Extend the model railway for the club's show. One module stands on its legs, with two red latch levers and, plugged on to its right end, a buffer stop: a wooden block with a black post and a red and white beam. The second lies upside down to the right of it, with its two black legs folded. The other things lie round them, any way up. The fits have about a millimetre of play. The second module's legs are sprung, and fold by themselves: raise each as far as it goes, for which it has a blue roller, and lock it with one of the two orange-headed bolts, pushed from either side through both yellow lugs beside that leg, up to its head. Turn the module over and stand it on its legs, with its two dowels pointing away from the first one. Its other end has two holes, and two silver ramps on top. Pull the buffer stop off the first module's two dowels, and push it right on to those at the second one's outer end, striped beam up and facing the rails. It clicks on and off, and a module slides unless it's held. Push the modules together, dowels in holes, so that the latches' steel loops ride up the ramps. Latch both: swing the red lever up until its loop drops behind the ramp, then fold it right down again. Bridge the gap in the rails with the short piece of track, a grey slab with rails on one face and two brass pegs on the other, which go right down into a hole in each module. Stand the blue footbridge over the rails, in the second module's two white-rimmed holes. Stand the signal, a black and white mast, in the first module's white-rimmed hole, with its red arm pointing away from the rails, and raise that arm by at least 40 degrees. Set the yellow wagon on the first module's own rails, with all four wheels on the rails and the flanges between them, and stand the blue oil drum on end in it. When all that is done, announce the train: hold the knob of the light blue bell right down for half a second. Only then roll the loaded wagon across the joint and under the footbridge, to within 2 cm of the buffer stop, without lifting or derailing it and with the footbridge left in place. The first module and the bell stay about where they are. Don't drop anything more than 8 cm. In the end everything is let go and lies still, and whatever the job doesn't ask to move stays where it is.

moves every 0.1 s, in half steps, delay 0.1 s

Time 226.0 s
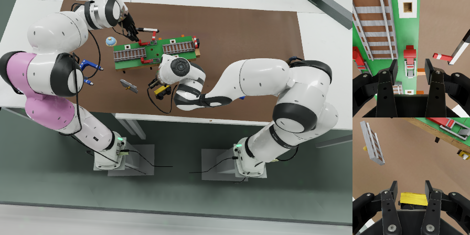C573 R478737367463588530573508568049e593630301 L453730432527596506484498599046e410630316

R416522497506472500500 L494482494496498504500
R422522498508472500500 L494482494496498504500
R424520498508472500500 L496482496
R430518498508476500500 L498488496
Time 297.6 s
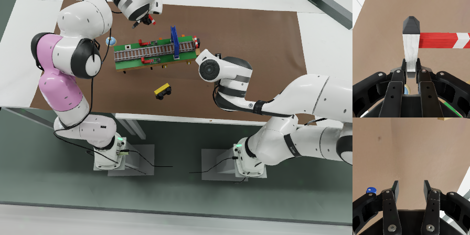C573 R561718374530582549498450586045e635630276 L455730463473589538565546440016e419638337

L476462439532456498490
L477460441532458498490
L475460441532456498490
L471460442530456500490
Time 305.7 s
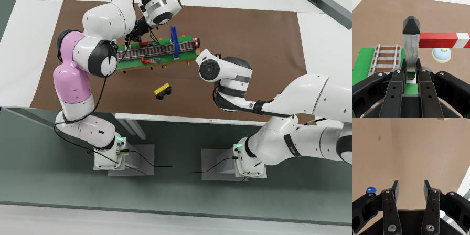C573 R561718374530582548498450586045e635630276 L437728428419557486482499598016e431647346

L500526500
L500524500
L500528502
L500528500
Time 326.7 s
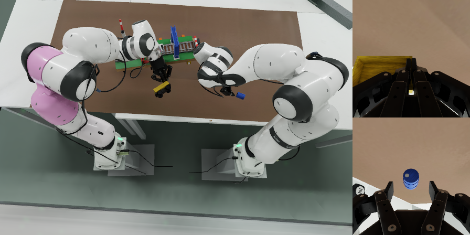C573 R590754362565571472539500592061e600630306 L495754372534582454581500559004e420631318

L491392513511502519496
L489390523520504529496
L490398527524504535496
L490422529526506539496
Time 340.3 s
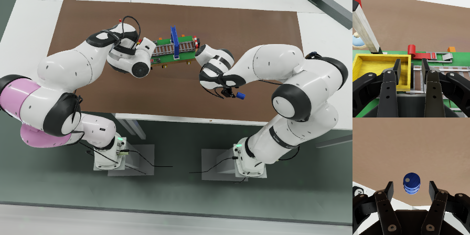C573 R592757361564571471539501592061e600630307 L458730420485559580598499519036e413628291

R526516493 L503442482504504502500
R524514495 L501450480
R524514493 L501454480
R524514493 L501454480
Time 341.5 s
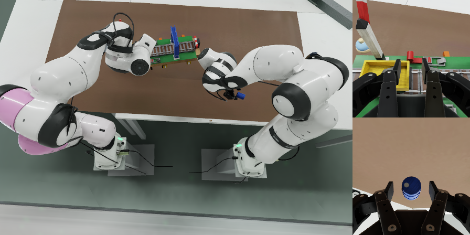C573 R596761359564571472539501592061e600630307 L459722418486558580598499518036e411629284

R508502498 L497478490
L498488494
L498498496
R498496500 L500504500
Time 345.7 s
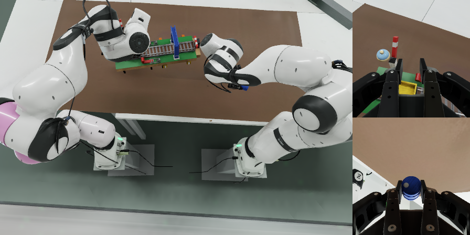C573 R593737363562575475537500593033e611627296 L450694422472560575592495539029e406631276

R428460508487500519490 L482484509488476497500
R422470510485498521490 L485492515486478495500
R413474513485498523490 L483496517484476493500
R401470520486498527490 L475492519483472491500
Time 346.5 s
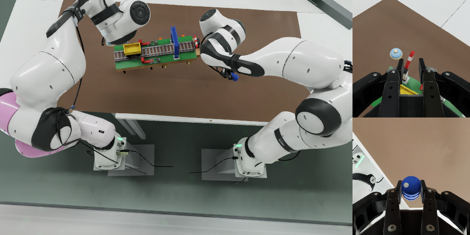C573 R576723368544586475533511594033e612627295 L441687426459568561579493561023e408630283

R407492523485496519490 L483502517487476491500
R403494526487496521490 L483506519487476491500
R397494528487494523490 L481510517485474489500
R386490531488494527490 L477510517483470485500
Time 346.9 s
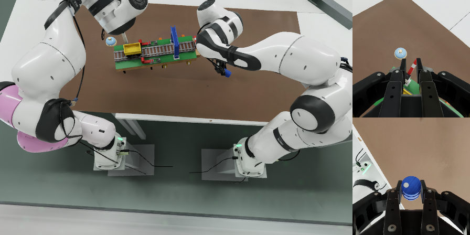C573 R565719372536590474530516594033e609627298 L436685429455572553571492570019e410629288

R403496528489494521490 L485508515485476487500
R398498532489494523490 L483510519487476487493
R392502532489494525490 L483516519485474485493
R380500537490494529490 L477518519483472483494
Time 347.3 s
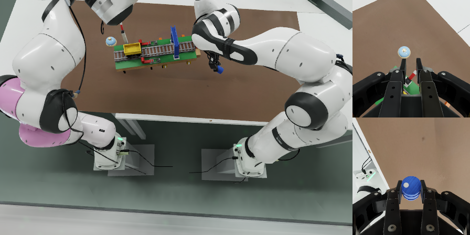C573 R555716375527592473526520594033e606628300 L432685432454577545562491578016e411628293

R400504532491494523490 L485516515485478487500
R398504534491494525490 L485520517485478485500
R390506536492494527490 L485524517485476483500
R380504539494494530490 L479528517483474479500
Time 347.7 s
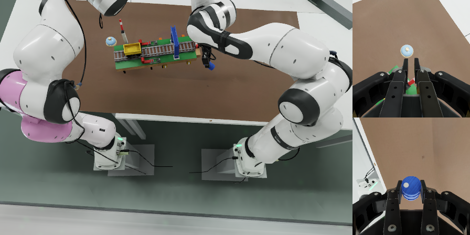C573 R544713379517595473521524595033e603629303 L427687435456582536552491585012e412628299

R400506534493494524490 L487522515485480485500
R398508536493494524490 L485528517485480483492
R392508536494492528490 L487532517485478481492
R380508541496492532490 L481538517483476477492
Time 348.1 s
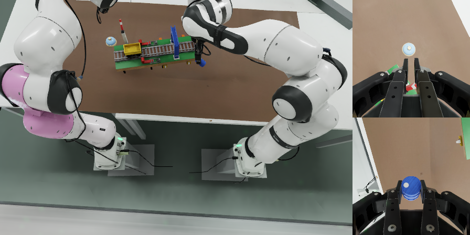C573 R533712383507596473516526595033e599630306 L422689438459587528542491590009e412628304

R402510536495494524490 L487532513485482483500
R400510536495494524490 L487538517485482481495
R392510538496494528490 L489544517485482479495
R380510543496492532490 L483550517483480475500
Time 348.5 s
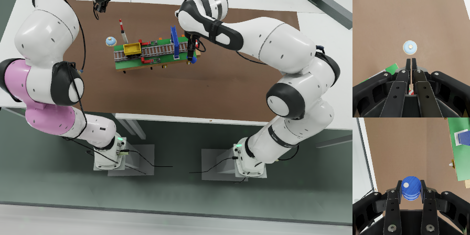C573 R522710387496597474511526596033e596631309 L417693441465592521532491594002e412629310

R402512536495494524490 L489542513485484481500
R400514538497494524490 L487550517485486479500
R390514540498492528490 L489560519485488477500
R378512543500492532490 L485572521484486473500
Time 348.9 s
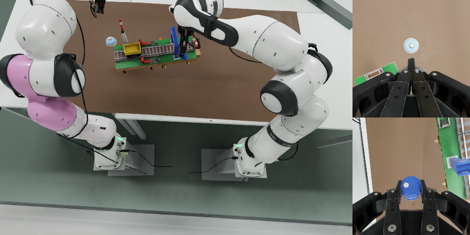C573 R511709391486596476506525597033e593633312 L412700443473595513522492597000e411630315

R400514536497494526490 L491558519487490479500
R398516536499494526490 L493566522489492479500
R392516538500492530490 L497576522491494476500
R380514541502492534490 L495588524491492474500
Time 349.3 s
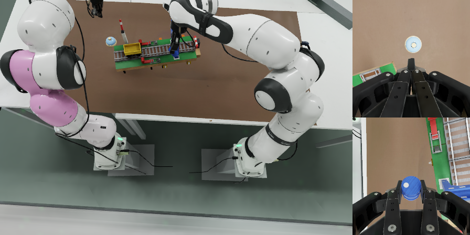C573 R500708395475594478500523597033e590635315 L408708445482598507514496599000e410631321

R402516534499494526490 L497572518493496480500
R400518536499494526490 L499580516493496482500
R392518538500494528490 L507584512493498482500
R380516543502492534490 L507596510493498482500
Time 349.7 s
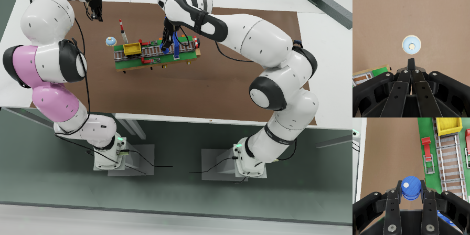C573 R489708399465591480495520598033e586637318 L405719449491599504509497600000e410633327

R400518536501494526490 L508578504495498486500
R398522538501494526490 L508582502495500488500
R392520538504494530490 L512584499495500488500
R380520541504492534490 L514592497495500488500
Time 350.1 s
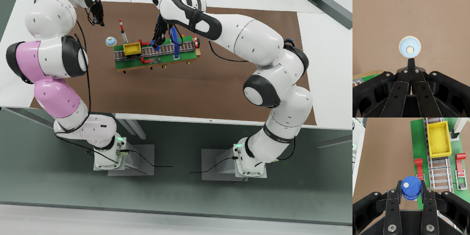C573 R478707403455587482491515598033e583640321 L403730451495600502507498600000e409635332

R402522534502494528490 L514576495497502490500
R400526536502494528490 L514566495498502492500
R392526540504494530490 L516558493498502492500
R384526543506494534490 L518554493498502492500
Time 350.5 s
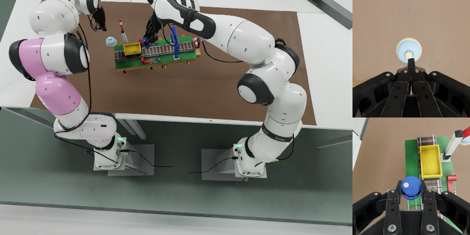C573 R467707407445582485487510599033e579644325 L403740451498600502506498600000e409637335

R402526536504496528490 L516544491498502494500
R410536533503496526490 L516534491498502494500
R418540529501496524490 L516522491498502494500
R421540527501496522490 L516516491498502494500
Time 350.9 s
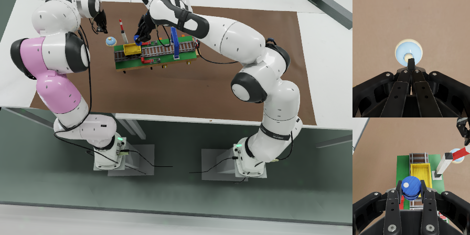C573 R456709411437576487484504599033e576648329 L403744451498600502506498600000e409638337

R427540524501498520490 L516514491498504494500
R439534522499498516490 L518514491498504494500
R453538515497498514490 L514514493
R463538512497498512490 L512510495
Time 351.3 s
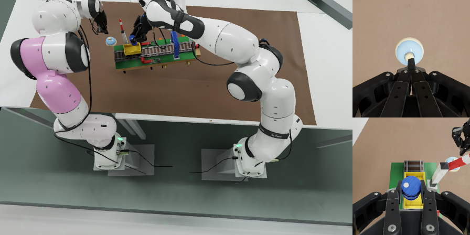C573 R450712413433573489483500599033e573652331 L403745451500600502507498600000e409638337

R467540510497498510490 L508506498
R468542508496500508490 L506502500
R468542506494500508490 L504500502
R470544504494500508490
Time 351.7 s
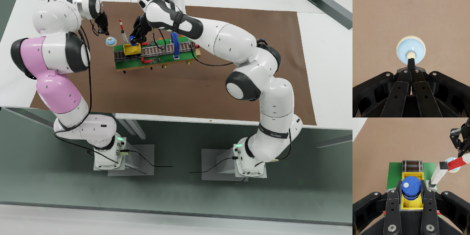C573 R450714414432573489483500599033e573653332 L404746450501600501507499600000e409638337

R470542504494500508490
R472538504496500508490
R472532504496500508490
R474528503496500508490
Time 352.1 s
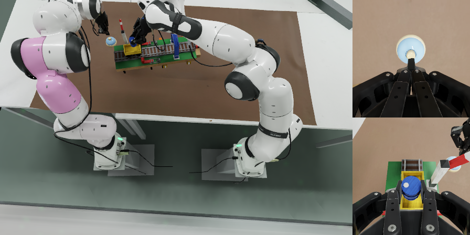C573 R449716415432573489483500599033e572654332 L405746450501600501508499600000e409638337

R474528501494498508490
R474528501494498508490
R478526503496500506490
R482518507
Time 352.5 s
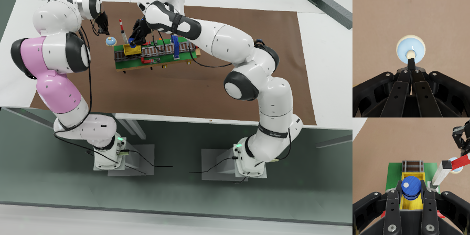C573 R448718414431571487483501598033e571655333 L405746450501600501507499600000e409638337

R488506505
R492496502
R498490500
R500492498
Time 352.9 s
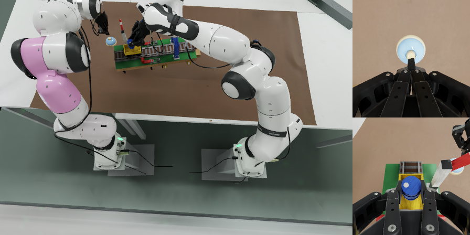C573 R446720415430570487483501599033e570657334 L405746450501600501507499600000e409638337

R502496496
R504500496
R504502496
R504502496
R504502496
R504502496
R504502496
R504502496
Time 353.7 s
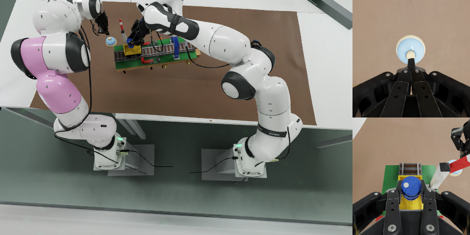C573 R445719415429570488483500599033e570657334 L405746450501600501507499600000e409638337

R504502496
R504500498
R504500498
R504500498
R504500498
R504500498
R504500498
hold
R504498500
R504498500
R504496500
R502498500500500502490
hold
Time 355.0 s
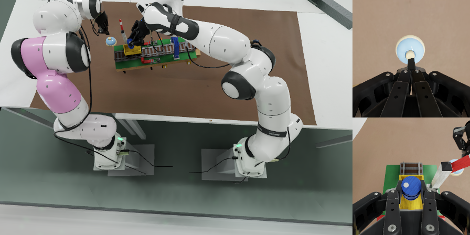C573 R446720415430570487483501598033e570657334 L405746450501600501507499600000e409638337

R500502500502500504490
hold
R498502502504500506490
R496502502504500508490
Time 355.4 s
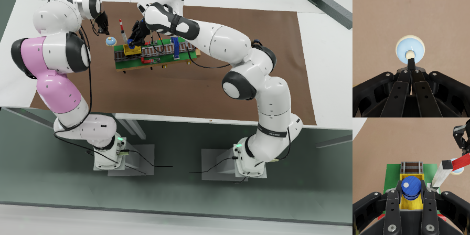C573 R446720415430570487483501599033e571656334 L405746450501600501507499600000e409638337

R494504502504498508490
R494508500504498506490
R496512500
R496514500
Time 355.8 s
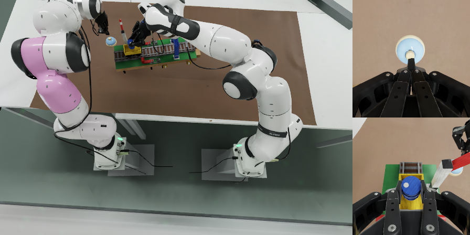C573 R446721415428568488483499599033e571656334 L405746450501600501507499600000e409638337

R496512500
R496514502
R494516502
R494514504
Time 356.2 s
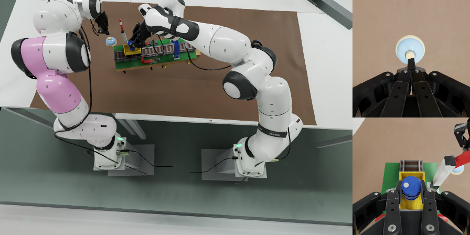C573 R446723414428568488483499599033e571656334 L405746450501600501507499600000e409638337

R494516504
R492518504
R492516504
R490518507
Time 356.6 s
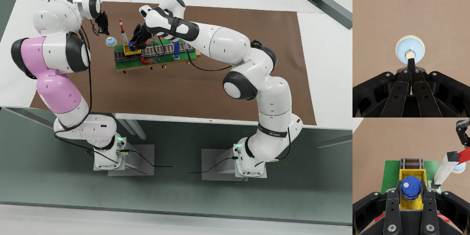C573 R447725414428569488483499599033e571656334 L405746450501600501507499600000e409638337

R490520507
R490518509
R488516509
R488512509
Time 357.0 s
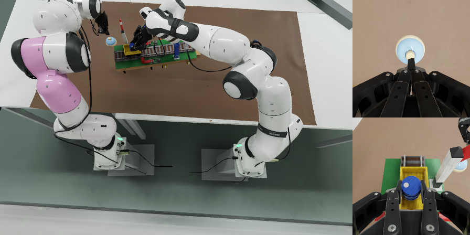C573 R447727414428569488483499599033e571656334 L405746450501600501507499600000e409638337

R489510511
R489510511
R489510511
R489510511
R491510511
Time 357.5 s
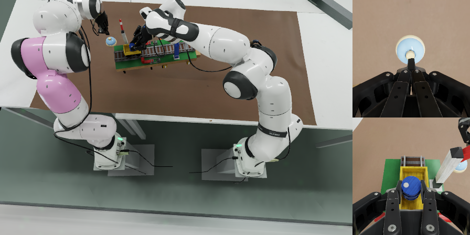C573 R447727414428568488483499599033e571656334 L405746450501600501507499600000e409638337

R493510510
R493510510
R500500500
R500500500
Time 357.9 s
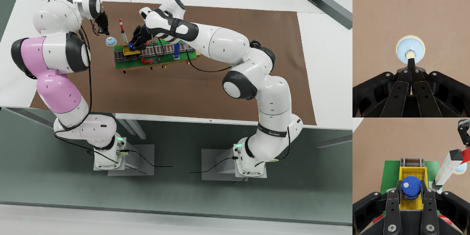C573 R446727414427567488483499598033e571657335 L405746450501600501507499600000e409638337

hold
hold
R502500500500500500520
R502500500500500500520
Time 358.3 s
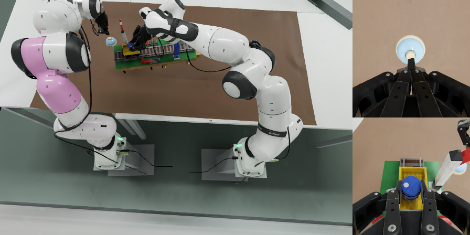C573 R446727414427567488483498598033e571657335 L405746450501600501507499600000e409638337

R502500500500500500520
R502500498500500500514
R500494496
R500488494
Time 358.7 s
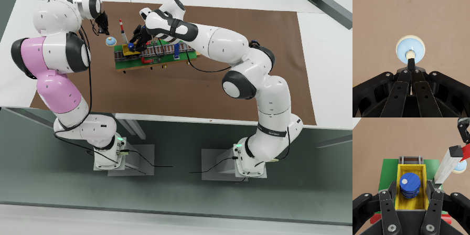C573 R446728415427568489483498599053e570657335 L405746450501600501507499600000e409638337

R500488494
R500488494
R500488494
R502490496
R502492496
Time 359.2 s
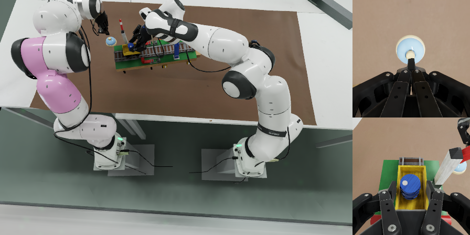C573 R446727414427567489483498598053e570657335 L405746450501600501507499600000e409638337

R504496496
R514482497
R524466499
R536448500
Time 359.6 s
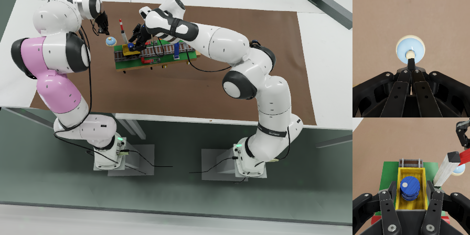C573 R446725415426567489483497598053e571656335 L405746450501600501507499600000e409638337

R548438499
R556434499
R560436497496500494500
R579438485495502490500
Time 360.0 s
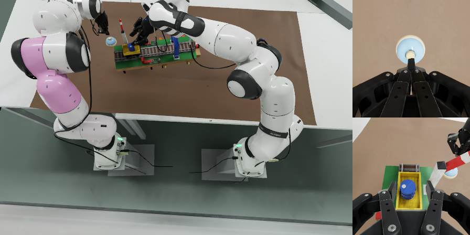C573 R449715416425565489482496598053e575652333 L405746450501600501507499600000e409638337

R597442476497502486500
R610458468497502484500
R620474463499502482500
R624488461499502480500
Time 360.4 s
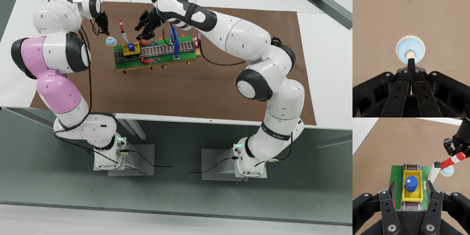C573 R459704414425566489482497598053e581645328 L405746450501600501507499600000e409638337

R596504468499502482500
R594508469499500482506
R598510468501500482506
R608510470501500480506
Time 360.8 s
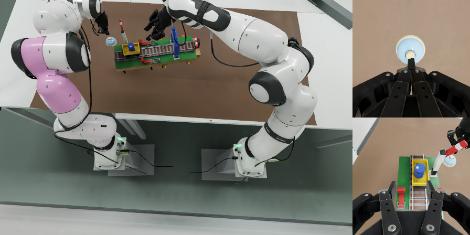C573 R471701410428569489483498599056e588638321 L405746450501600501507499600000e409638337

R589508475501500484500
R595504473501500484500
R601504472503498484500
R612506470503498482500
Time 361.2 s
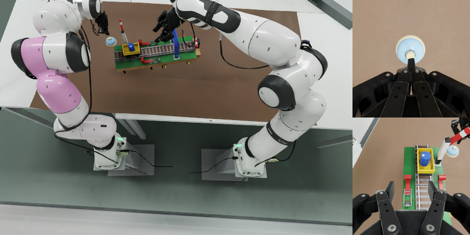C573 R482700407431572489483499599059e593634316 L405746450501600501507499600000e409638337

R591506477503498486500
R595506475503498486505
R601506472503498484505
R610508470503498482500
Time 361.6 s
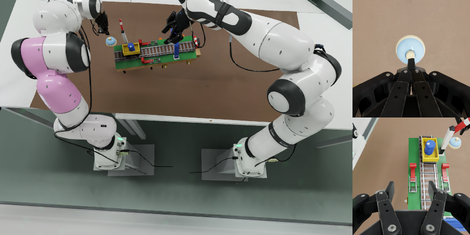C573 R493699405434574490483499599061e599631310 L405746450501600501507499600000e409638337

R591506475503500486500
R595504473503500486500
R600506470503498484500
R612506468503498484500
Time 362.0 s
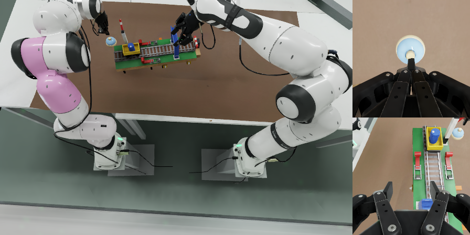C573 R504698401437577490483499599064e603629304 L405746450501600501507499600000e409638337

R591506477503498486500
R595504475503500486500
R599504472503500484500
R610506470503498484500
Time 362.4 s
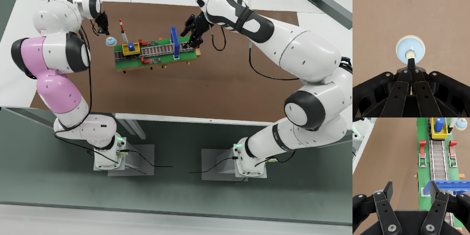C573 R515698398440579491483499599064e608627298 L405746450501600501507499600000e409638337

R589504477501498486500
R593504475501500486506
R599504474503500486506
R610506470503500484505
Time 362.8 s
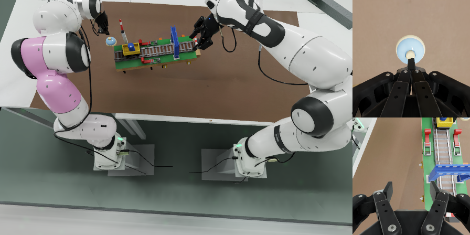C573 R526698395443582491483499599067e612627292 L405746450501600501507499600000e409638337

R591504475503500488500
R589504475501500488500
R585504475501498488500
R585506477501498486500
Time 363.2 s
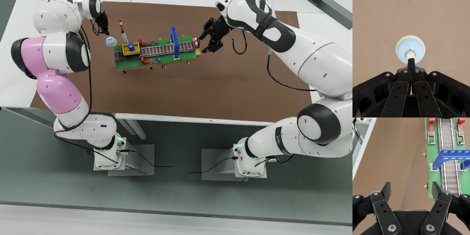C573 R536698392445583491483499599070e615627286 L405746450501600501507499600000e409638337

R579506479503500486500
R569504482503500488500
R559504483503500490500
R555504485501500490500
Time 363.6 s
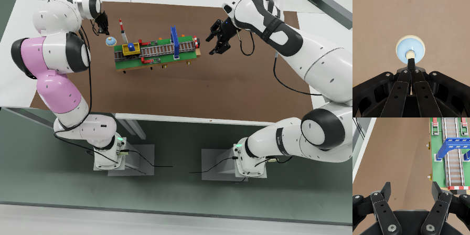C573 R544698390448585492483499599070e617627282 L405746450501600501507499600000e409638337

R551506487501500490500
R549506489501500490500
R548504491501498490500
R547504489501498490500
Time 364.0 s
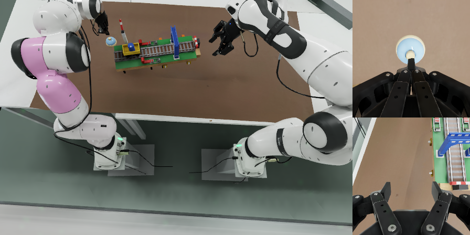C573 R548698389449585492483499599070e618627280 L405746450501600501507499600000e409638337

R548504491501500490500
R542504492501500490500
R536504492502500492500
R532502492502500492500
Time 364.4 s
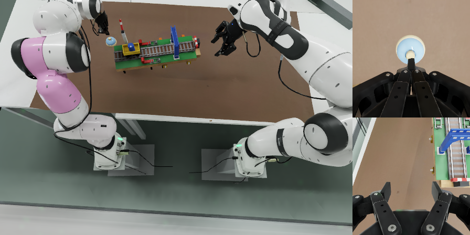C573 R550698389450586492483499599070e619627279 L405746450501600501507499600000e409638337

R530504494502500492500
R530504494502500492500
R530504496502500492500
R524502495
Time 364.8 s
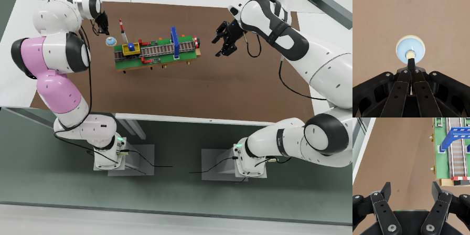C573 R551698388451587492483499598070e619627278 L405746450501600501507499600000e409638337

R516500497
R508498498
hold
hold
